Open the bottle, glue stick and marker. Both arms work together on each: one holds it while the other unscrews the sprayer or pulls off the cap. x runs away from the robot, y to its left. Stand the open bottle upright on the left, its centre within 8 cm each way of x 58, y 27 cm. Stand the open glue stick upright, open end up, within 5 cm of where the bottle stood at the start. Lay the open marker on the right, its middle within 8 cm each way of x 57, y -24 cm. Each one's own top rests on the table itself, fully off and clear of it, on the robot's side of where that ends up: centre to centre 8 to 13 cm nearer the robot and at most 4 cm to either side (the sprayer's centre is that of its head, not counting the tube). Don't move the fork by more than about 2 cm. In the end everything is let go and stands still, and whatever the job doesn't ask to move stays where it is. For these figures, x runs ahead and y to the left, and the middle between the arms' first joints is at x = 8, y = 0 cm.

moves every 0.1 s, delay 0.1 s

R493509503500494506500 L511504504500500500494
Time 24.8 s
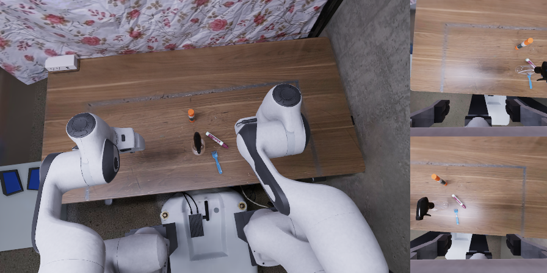C573 R548720329498600502598502519078e569635217 L425721310500600500599500516075e444635197

R487519507500488512500 L522508507500500500494
R484526510501487515500 L530512510500501500489
R485524510501487514500 L528512510500500500489
R484521508502487514500 L525511510500500500489
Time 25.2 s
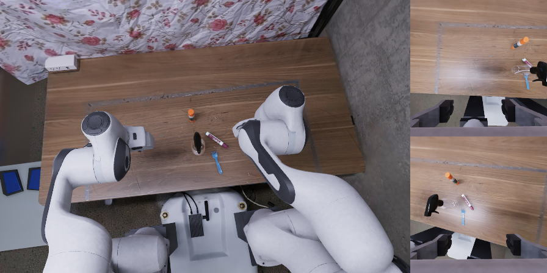C573 R542729333479598500591520538078e572632225 L436726313500600500599500516054e443634201

R484521507502487515500 L527510510
R485523508503487515500 L528510510
R485522507504487515500 L527510510
R486521507505487514500 L526510510
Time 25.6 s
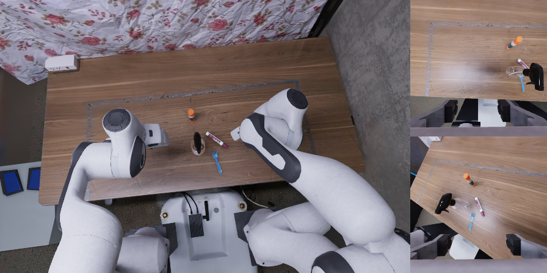C573 R537737335461592499578533554078e575631235 L446729316500600500599500515056e443632206

R486521505505488514500 L527510510
R486521505506488514500 L528510510
R486521506507489515500 L528510510500501500500
R486521505507489515500 L527510510
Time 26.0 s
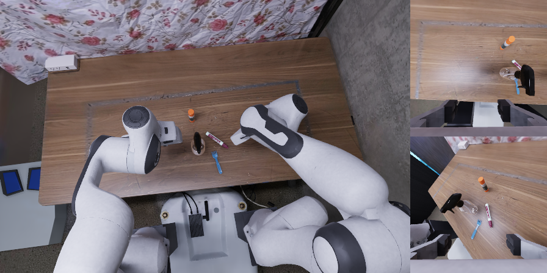C573 R531746336444583497558542569078e575630247 L457733320500600500599500515056e443630214

R486521504508489514500 L527510510
R486520504509490514500 L527510510
R487521503509491515500 L527510510
R488522502509491515500 L527510510
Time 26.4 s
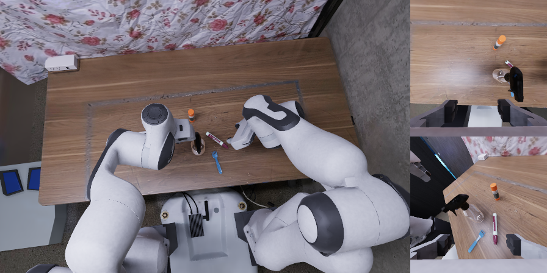C573 R525754336428569496537543582078e567630261 L468738324500600500599500514056e444629222

R488522502510491514500 L527510510500501500500
R487521502511492514500 L528511510
R487521500511493514500 L527511510
R488521500511494515500 L527511510
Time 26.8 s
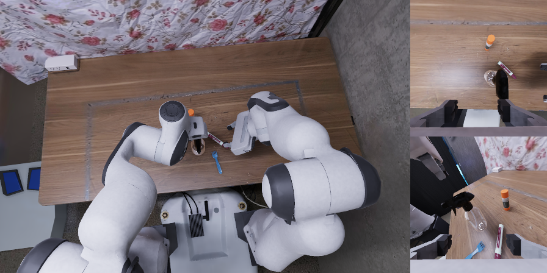C573 R519763336416554496518535592078e553635275 L479742327500600500599500513056e446629232

R488521499512494514500 L526510510
R488521498512494514500 L527510510
R488520498511495513500 L526509509
R493513500507497509500 L516506506
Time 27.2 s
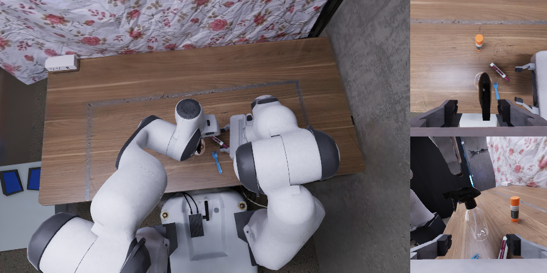C573 R514771335407536495503521598078e542643288 L490746331500600500599500513056e447630240

R494512500507498508500 L505502503
R492510499508498509500
R493514497507498509500
R497511499504499504500
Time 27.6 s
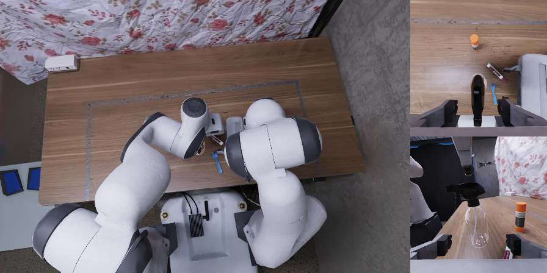C573 R511776333403524495498511599078e538651297 L491746332500600500599500514056e448630243

R497505501504499504500
R496504500504499504500
R496508498504499505500
R497509499504499504500
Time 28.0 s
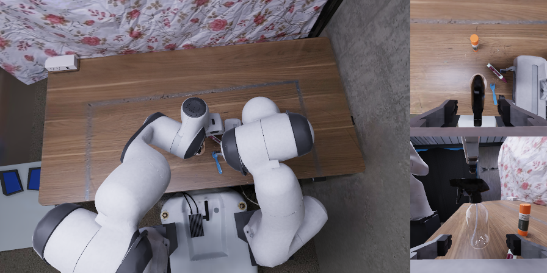C573 R510778333402520495496505600078e536655302 L491747332500600500599500514056e448630243

R497506500504499505500
R497507500503499505500
R498506500502499503500
R499504500
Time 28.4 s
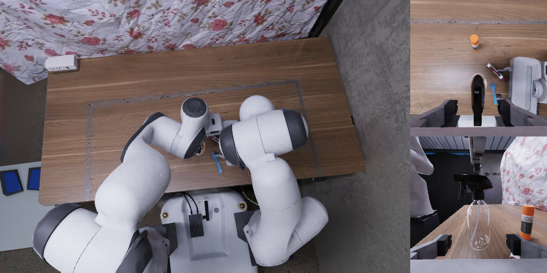C573 R509780332401514494494501600078e535659305 L491746332500600500599500514056e448630243

hold
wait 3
R485502499 L500511500500501500500
R472503499 L500520500
R466505498 L501525501
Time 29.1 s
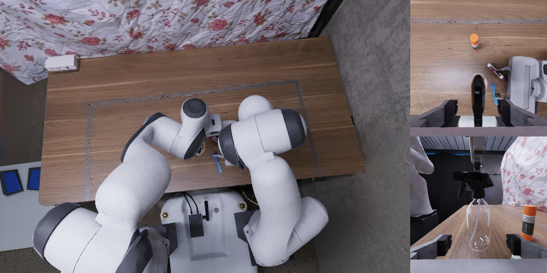C573 R504781332401514494494500600078e534660305 L491750331500600500599500512056e448631245

R482503500 L501514502
R490502501 L500508502
R490502501 L499508501
R484503499 L500512501
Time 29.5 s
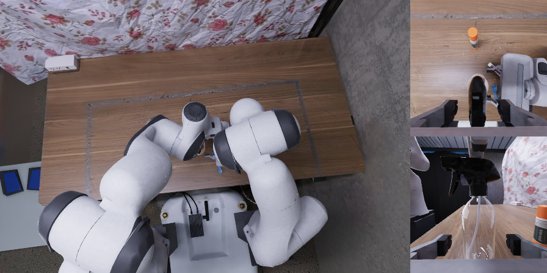C573 R497782332401514494494500600078e531660304 L491755331500600500599500512056e448632250

R486503500 L500511502
R491502501 L500507502
R493501501 L500505501
R493502500 L500506501
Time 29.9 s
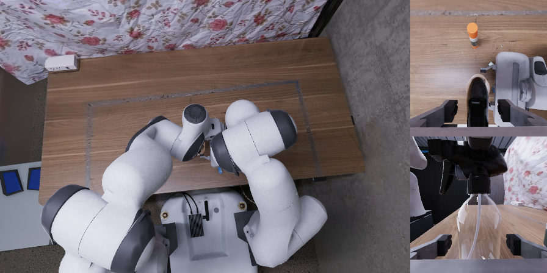C573 R492782331401514494494500600078e530660303 L491758332500600500599500512056e448633253

R492502500 L500507501
R493502500 L500506501
R494502501 L500504501
R497501501 L500502501
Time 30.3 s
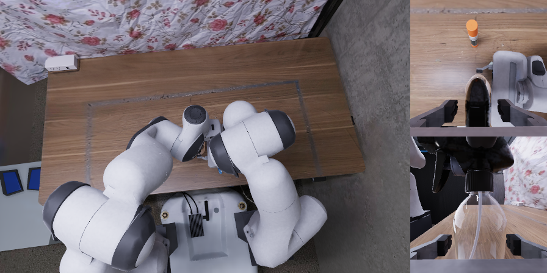C573 R489783331401514494494500600078e529660303 L491760332500600500599500512056e448633254

hold
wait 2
R500501500500500500494 L500501501500500500494
R500501500500500500494 L500500501500500500494
R500501500500500500489 L500500501500500500489
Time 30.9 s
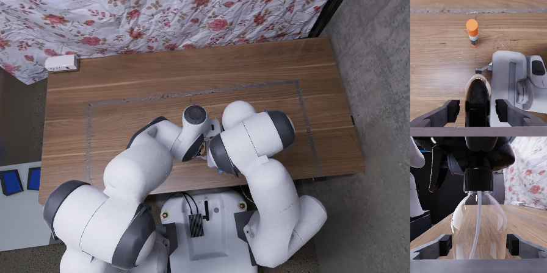C573 R489783331401515494494500600068e529660303 L491761332500600500599500513045e448633255

R500501501500500500489 L500500500500500500489
R500500500500500501494 L500500500500500500489
R500500500500500501489 L500500500500500500489
R500500500500500500494 L500500500500500500489
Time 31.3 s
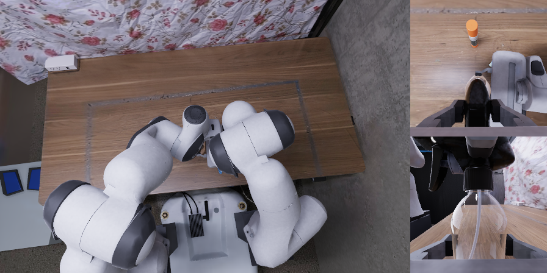C573 R489783331401514494494500600060e528661303 L491761332500600500599500513031e448633255

R501500500500500500494 L500500500500500500489
R501500500500500500494 L500500500500500500494
R501500500500500500504 L500500500500500500494
L500500500500492500494
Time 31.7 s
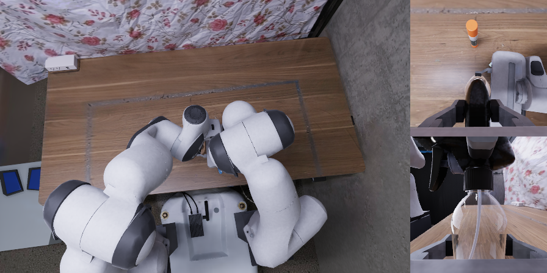C573 R489783331401514494494500600059e529661303 L491761332500600500599500515031e448633255

L500499500500484500504
L500499499500467500500
L500499499500452500500
L500499499500449500500
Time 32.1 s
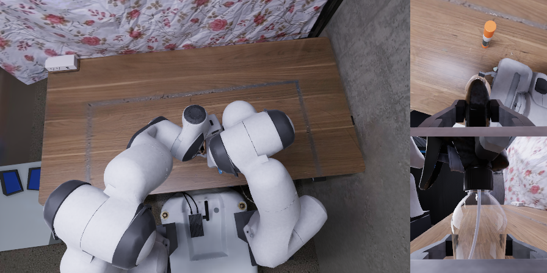C573 R489783332401514494494500600059e529661303 L491761332500600500576500565031e448633255

L500499499500449500500
L500499499500448500500
L500499499500448500500
L500499499500448500500
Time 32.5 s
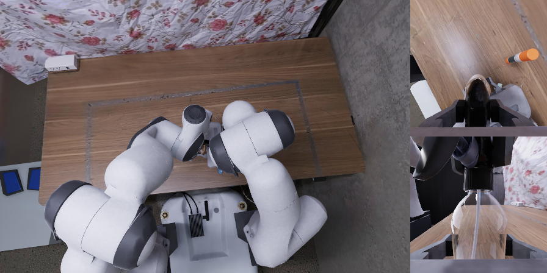C573 R489783332401514494494500600059e529661303 L491760332501600500507500600031e449633254

L499500499500449500500
L499502499500448500500
L499504499499448500500
L499502499499463500500
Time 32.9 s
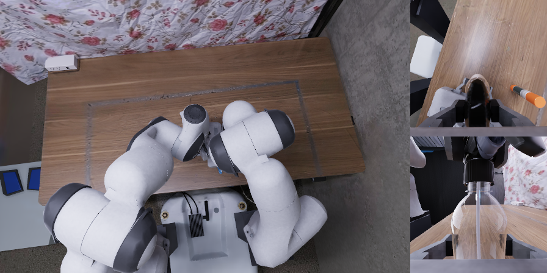C573 R489783332401514494494500600059e529661303 L491759332501600500438500578031e449633253

L500498499500478501500
L499496499500489500500
L499493499
L499491500
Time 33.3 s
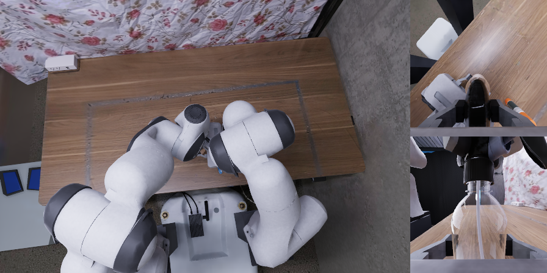C573 R489783331401514494494500600059e529661303 L491758332500600500427500568031e449633252

L499494500
L500498500
hold
hold
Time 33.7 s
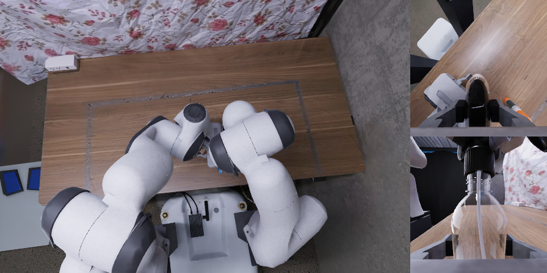C573 R489783331401514494494500600059e529661303 L491757332500600500427500568031e448632250

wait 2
R500500501500501500507 L498485499500501500507
L496470499
L494459498
L496473497
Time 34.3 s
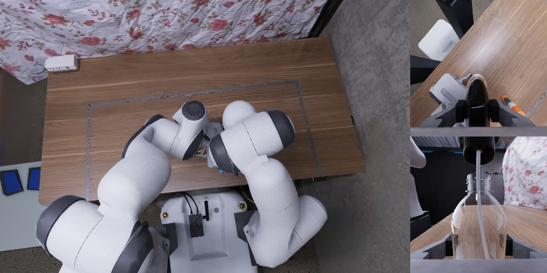C573 R489783331401514494494500600059e529661303 L490747332500600501428500569031e447631245

L496479498
L496475499
L494461498
L496472497
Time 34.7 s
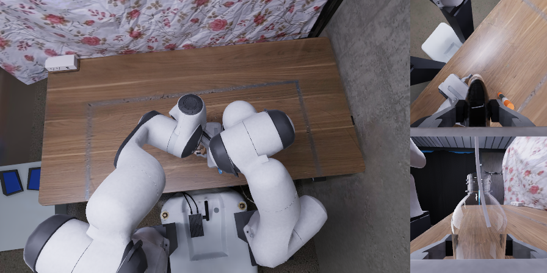C573 R489783332401514494494500600060e529661303 L488734331500600501428500569031e445629235

L495478497
L493476498499499499500
L491463497
L494473496
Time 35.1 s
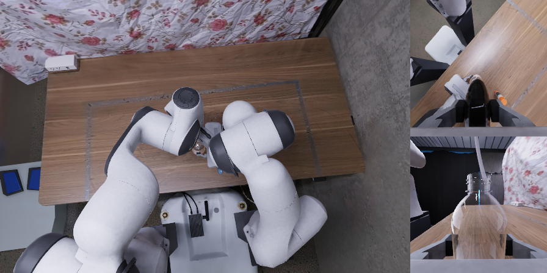C573 R489783332401514494494500600060e529661303 L486724330501600500427501568031e443629229

L486498492498494497500
L475514489497488493500
L471511489498489493500
L475509488499491493500
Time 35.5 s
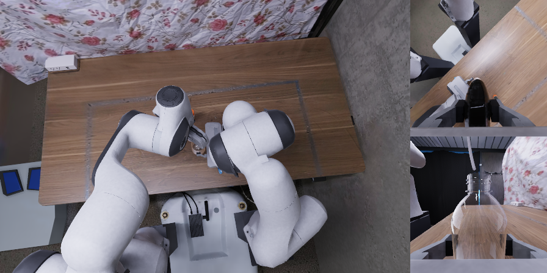C573 R489783332401514494494500600060e529661303 L476725326509600497418509557031e441629222

L479514488498490493500
L476519489498490493500
L474518489499490493500
L476515488499489493500
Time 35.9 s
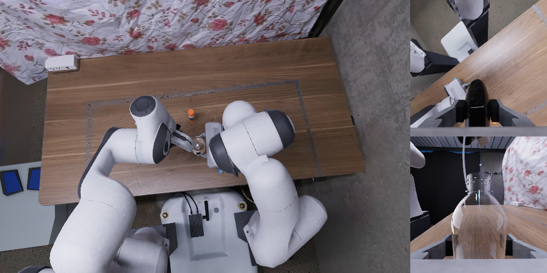C573 R489783332401514494494500600060e529661303 L468731322518598497413518545031e439629219

L476516488498490493500
R487492500 L475517488498491493500
R475484501500501500500 L477516489498490493500
R467479501500502499500 L476516489499489493500
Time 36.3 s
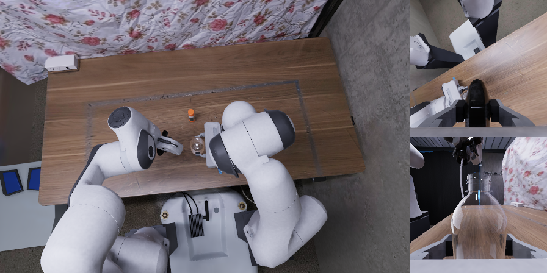C573 R483779332401514495495500600060e528658300 L456739317530595497409530528031e437629217

R467489501500503499500 L476516489499490493500
R467498501500504500500 L477516489498490493500
R465503502500504500500 L476516489498490493500
R477502502 L485510494499494496500
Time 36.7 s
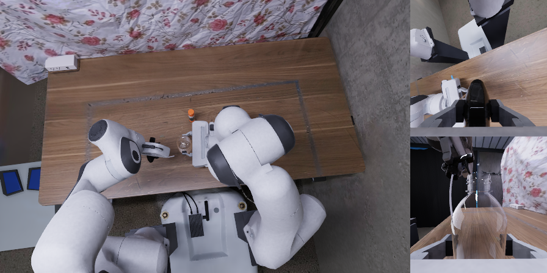C573 R471777332401514500500500600060e526655296 L447745313539592500409538515031e436629217

R478501502500502500500 L486512494499494496500
R474500504499503501500 L483516493498492495500
R462501503500503500500 L473523489498490493500
R474502502 L483514493499494496500
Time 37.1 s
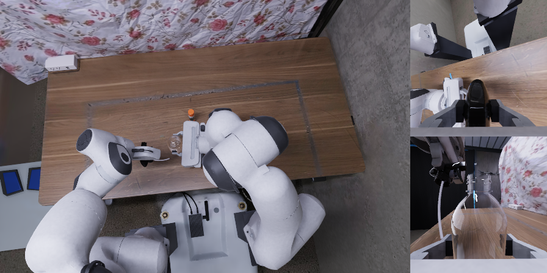C573 R457777332401515503503500600060e522656294 L438752309546589503411546502031e434629221

R479502504 L489515497500495496500
R477502506 L487522497499493496500
R463502506499499501500 L478533493498492495500
R472502503 L486521496499496497500
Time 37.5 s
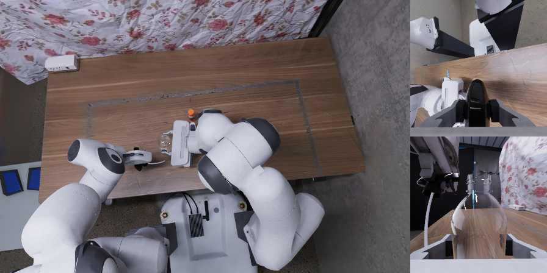C573 R446777334401514503503500600060e519659293 L432762307550586505414551493031e433629231

R478502506500498500500 L493518501500497497500
R476502508500496500500 L493525501500496497500
R464503508500494500500 L488538498499496497500
R473503505500496500500 L492525501
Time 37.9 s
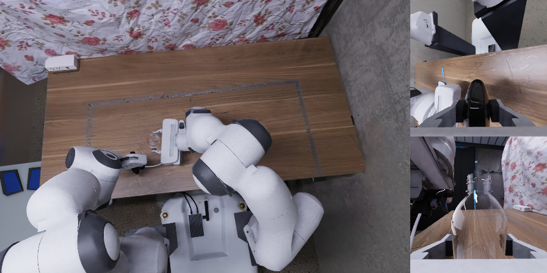C573 R435778336401514498498500600060e515662293 L428773306553584507416554488031e432631245

R479503505500496500500 L498519505
R481502506500496500500 L499521504501499499500
R474502507500495500500 L497529501
R478503505500496500500 L498524504
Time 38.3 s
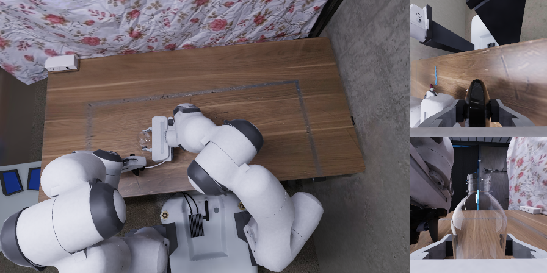C573 R428778338401514494494500600060e512666294 L427781307554584507417554488031e433634257

R487503503500496500500 L500512505
R492505504 L500509502
R494506503 L500510500
R494507501 L500510501
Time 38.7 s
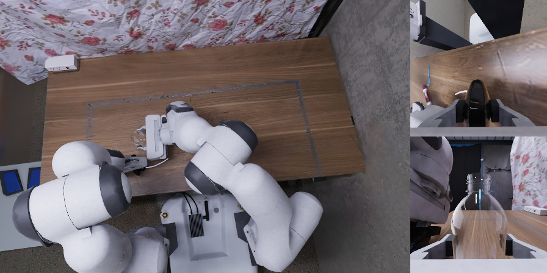C573 R423780339401514490490500600060e510670295 L427786308554584508417554488031e433638266

R494506501 L500508502
R494505502500499500500 L500507502
R494505502 L500508501
R495506501 L500508501
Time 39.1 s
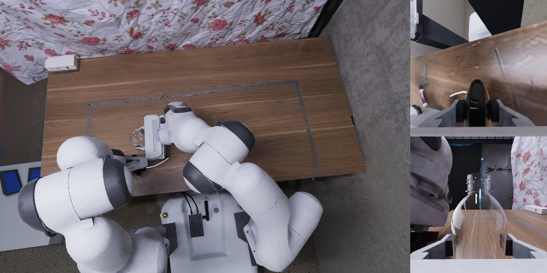C573 R421782339402514490490500599060e508672295 L427789308554584508417554488031e433640270

R496504500 L500506501
R498502500 L500502501
hold
hold
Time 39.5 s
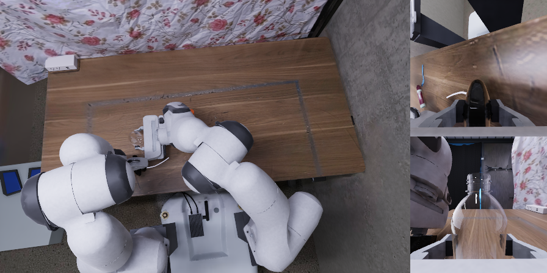C573 R421783339402514490490500599060e508673295 L427790309554584508417554488031e433641272

hold
R499501500499499500518 L501500500500500500524
R500501500500499500518 L501500500500500500524
R500501501500499500513 L500500500500499500515
hold
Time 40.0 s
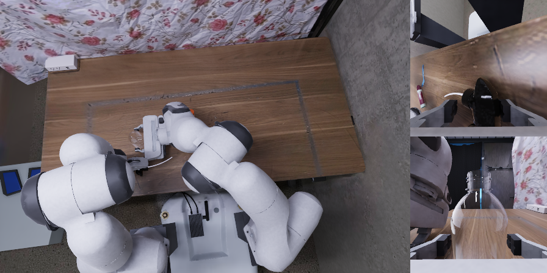C573 R421783339402514489489500599078e508673295 L427790309554584508417554487054e433641272

hold
hold
hold
hold
R512498501500501500500 L490488499500502501500
